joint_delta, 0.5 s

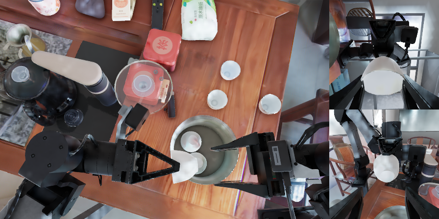R joints 26 59 18 39 -65 -1, 162 -62 233, -1 100 -1, 100 1 -1, 57. L joints -31 74 26 48 68 -90, 169 25 234, -17 -99 0, 0 0 100, 54. Camera 173 38 630, 24 -2 -97, -6 -100 1

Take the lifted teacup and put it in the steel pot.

R561564529528561494515 L500500500499500500494
